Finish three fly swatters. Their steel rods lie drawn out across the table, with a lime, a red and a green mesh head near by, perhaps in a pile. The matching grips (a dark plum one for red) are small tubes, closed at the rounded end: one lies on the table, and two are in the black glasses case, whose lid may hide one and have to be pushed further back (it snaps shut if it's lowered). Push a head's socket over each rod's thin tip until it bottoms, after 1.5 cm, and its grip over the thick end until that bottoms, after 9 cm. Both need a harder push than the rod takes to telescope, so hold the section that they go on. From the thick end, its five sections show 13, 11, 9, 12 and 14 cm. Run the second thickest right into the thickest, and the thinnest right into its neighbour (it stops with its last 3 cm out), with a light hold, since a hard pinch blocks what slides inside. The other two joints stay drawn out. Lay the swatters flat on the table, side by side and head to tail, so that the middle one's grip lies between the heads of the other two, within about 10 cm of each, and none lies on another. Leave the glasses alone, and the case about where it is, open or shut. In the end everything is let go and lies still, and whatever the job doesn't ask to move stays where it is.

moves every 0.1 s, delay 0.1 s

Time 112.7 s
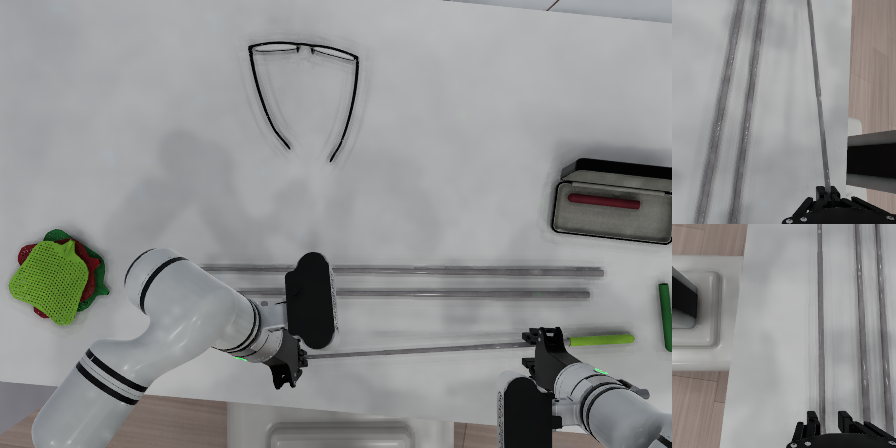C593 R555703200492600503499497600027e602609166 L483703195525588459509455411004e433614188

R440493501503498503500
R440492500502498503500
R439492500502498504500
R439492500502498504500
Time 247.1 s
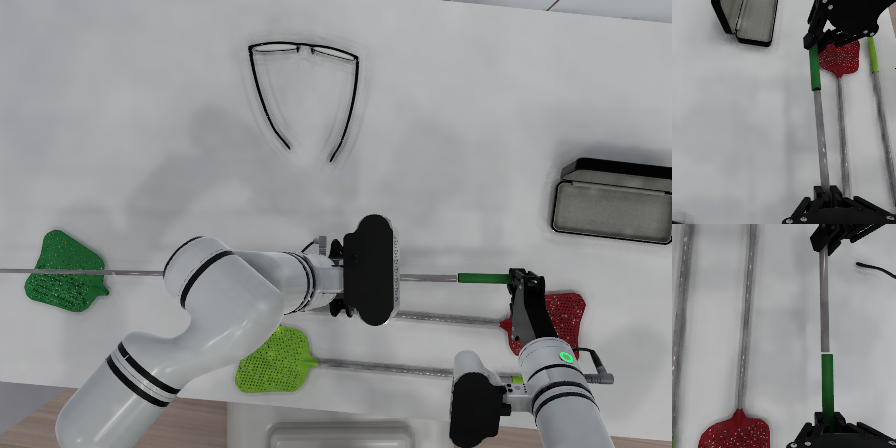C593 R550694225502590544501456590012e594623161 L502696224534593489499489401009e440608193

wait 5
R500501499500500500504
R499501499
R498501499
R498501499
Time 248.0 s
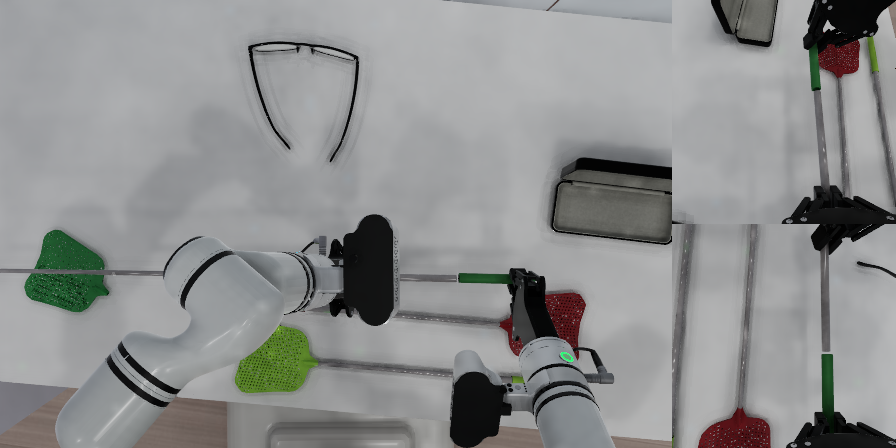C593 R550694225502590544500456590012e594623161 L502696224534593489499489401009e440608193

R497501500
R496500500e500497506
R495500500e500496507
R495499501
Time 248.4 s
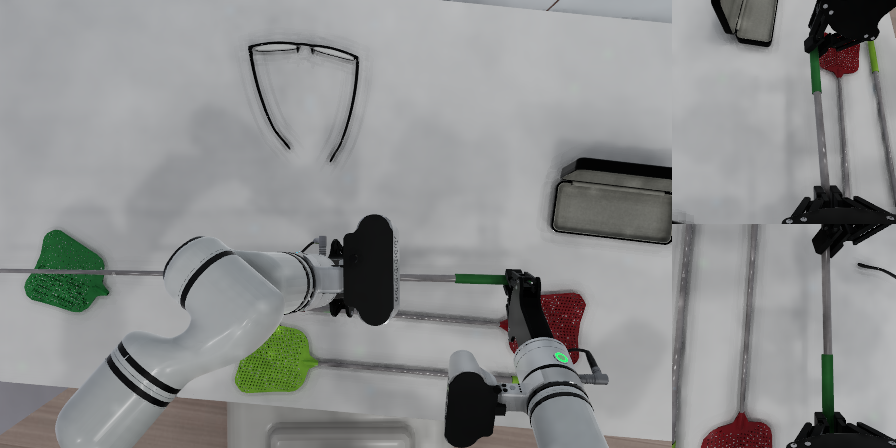C593 R549695224502590544501456590012e593623162 L502696224534593489499489401009e440608193

R493500501
R492500500
R495500500
R495500500
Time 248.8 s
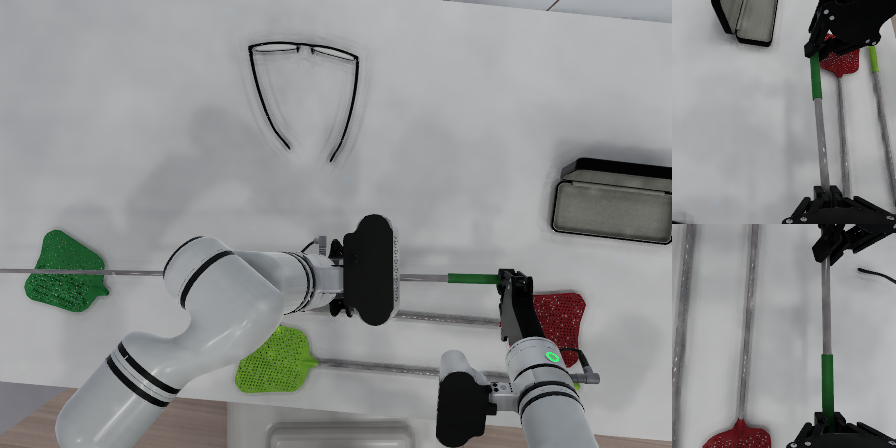C593 R547695224502590544500456590012e592623164 L502696224534593489499489401009e440608193

R493500500e498497508
R493500501e498496509
R497500501
hold
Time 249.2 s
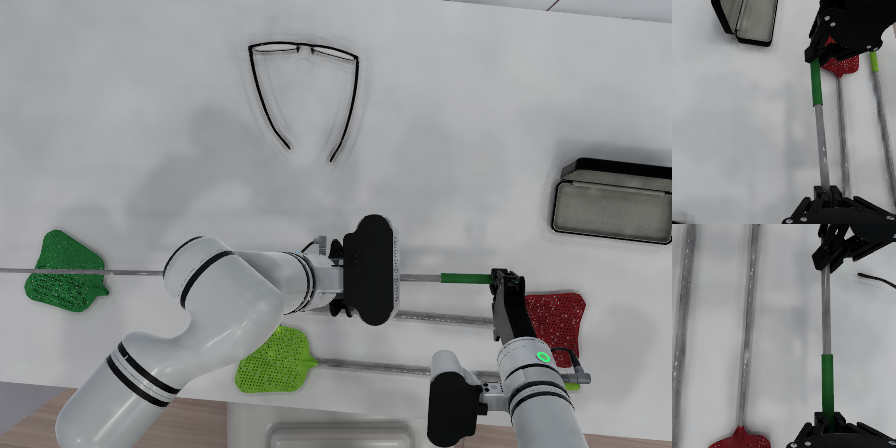C593 R545695225502590544500456590012e591622166 L502696224534593489499489401009e440608193

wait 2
R498500500
R496500500
R490500501
R486500501
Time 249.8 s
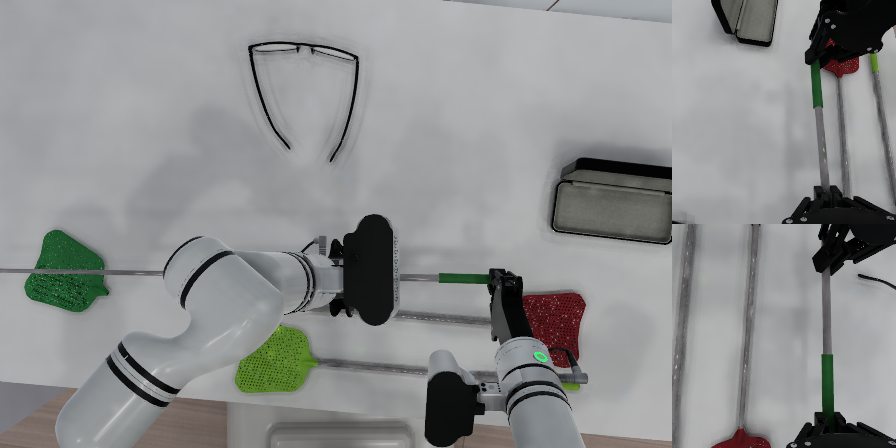C593 R544695225503590544501456590012e590622167 L502696224534593489499489401009e440608193

R482500501
R483500501e489499513
R482500501e489498514
R480499501
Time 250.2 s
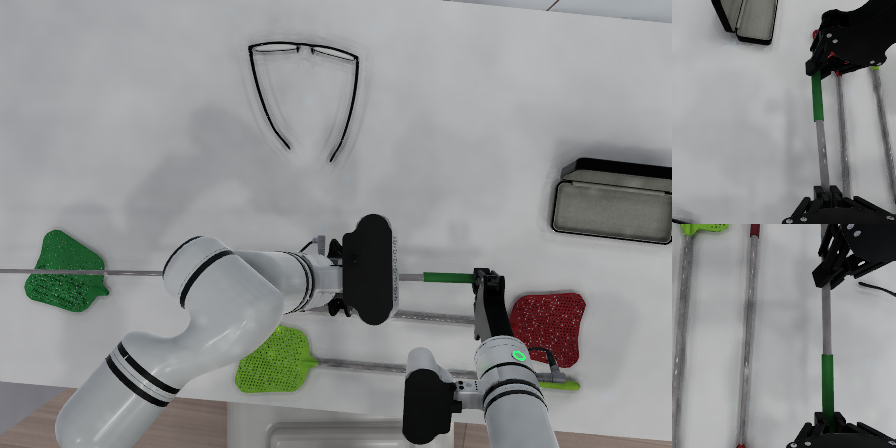C593 R539695225504590544501456590012e585623171 L502696224534593489499489401009e440608193

R476499501 L503500499
R472499501501498502500 L505499499
R469498501501497503500 L507498499
R466498501501497505500e487497513 L510497498
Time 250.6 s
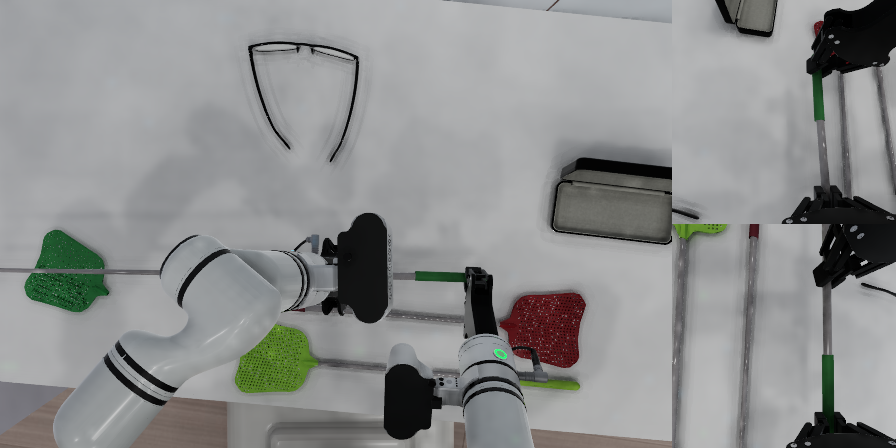C593 R537696225508589544501456590012e580624174 L499697224532594489499489401009e440608193

R468498501501497505500e489494514 L513496499500500497492
R468497501500496505500 L514495498499500496492
R469498501500496506500 L516494498500500496492
R469498499500497506500 L518494497500500496492
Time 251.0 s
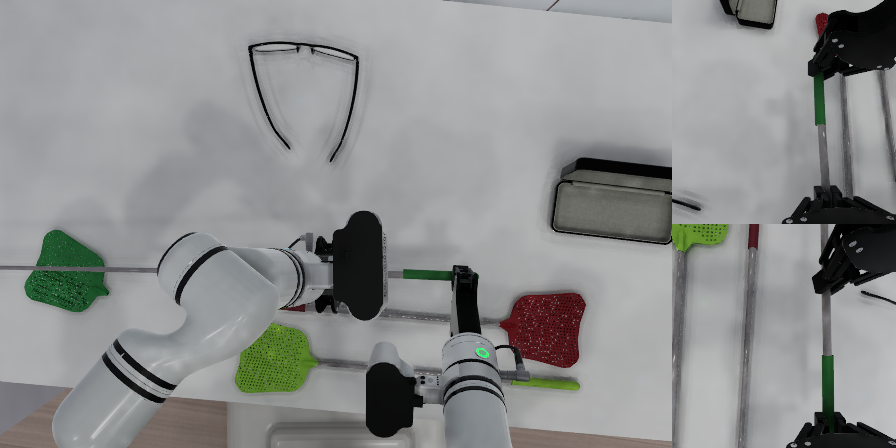C593 R533696225509589544500456590012e577622178 L497698225530595489500489401009e440607193

R469498499501497506500 L518494497500501495492
R467497500501496506500e490496509 L518494498500500495492
R468498500500496506500e491494511 L519494498499500495492
R472498501500496505500 L517494498500500495492
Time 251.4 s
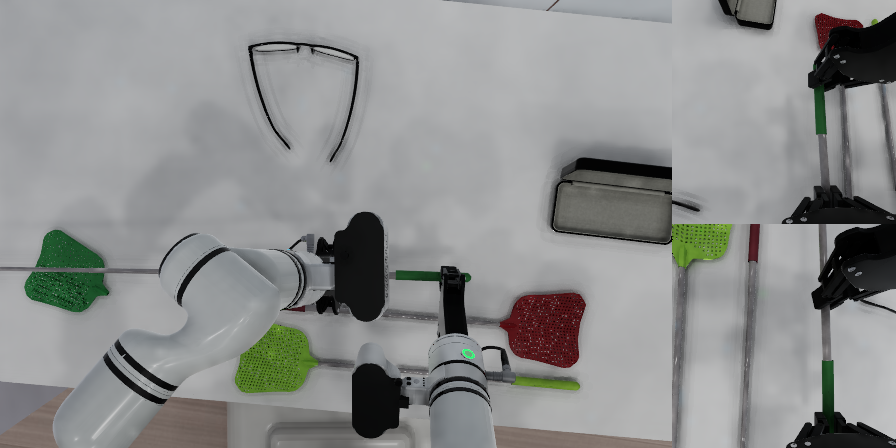C593 R529696225508589544501456590012e574622179 L497698225530595489499489401009e440607193

R475498500500497505500 L517494497500500495492
R474498499500497505500 L515495497500500496492
R476498500501498505500 L513496498500500497492
R481499500501498504500 L511497498
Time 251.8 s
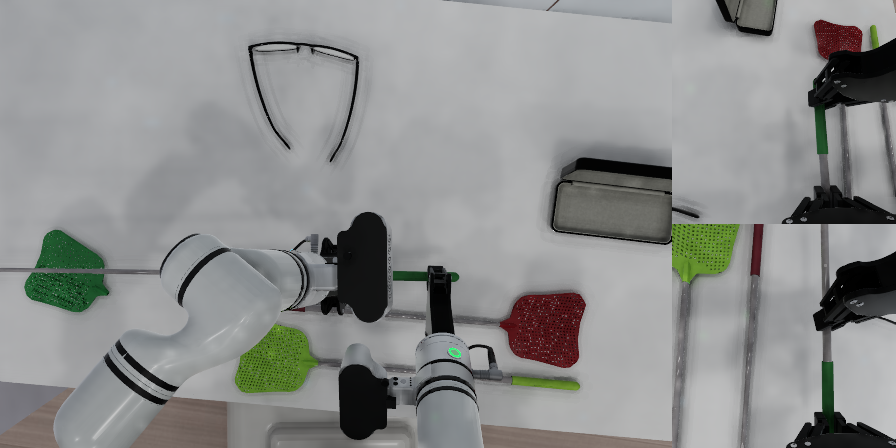C593 R525696225506590544500456590012e572621181 L499697224532594489499489401009e440607193

R485499500500498503500e496495507 L510497498
R487499499500498503500e497494507 L509497498
R489498500 L508498498
R491499500 L508498499
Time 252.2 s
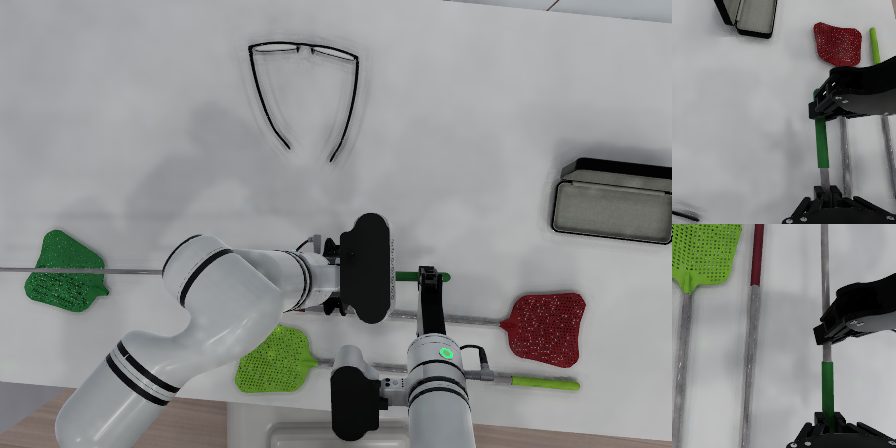C593 R523696225505590544500456590012e571620183 L500697224532594489499489401009e440607193

R491499500 L508498499
R491499499 L508498499
R491499499 L507498498
R491499499 L507498498
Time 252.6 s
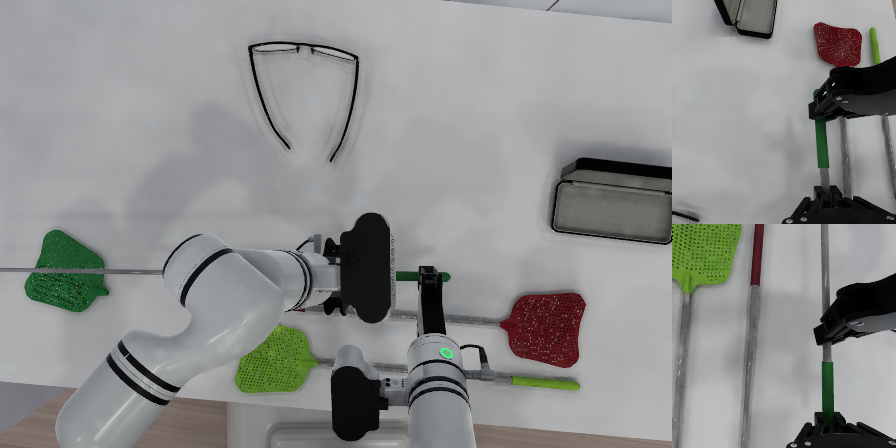C593 R523696225505589544500456590012e571620183 L500697224532594489499489401009e440607193

R491499499 L507498499
R491498500 L507498499
R491499500 L507498499
R490499500 L507498499
R489498500 L507498499
R487499500 L507498499
R485499500 L507498499
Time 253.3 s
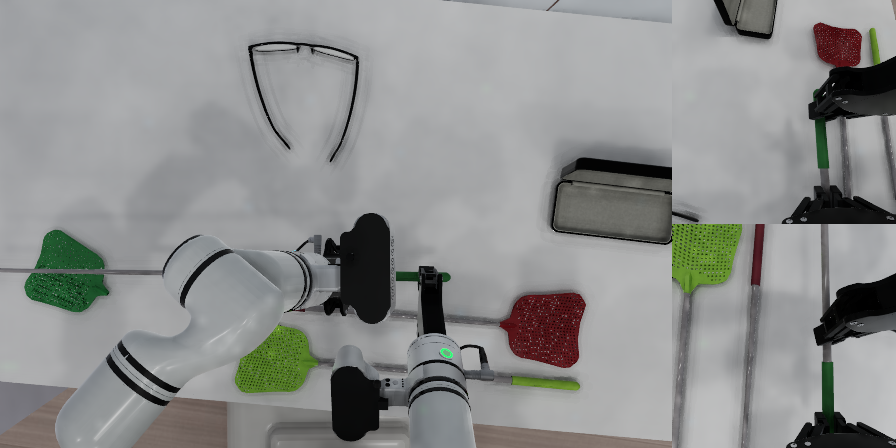C593 R523696225505590544500456590012e570620183 L500697224532594489499489401009e440607193

R484498500 L508497499
R484498500500499503500 L508497499
R485498500500499503500e495496505 L508497499
R485498499500498503500e497496504 L509497498
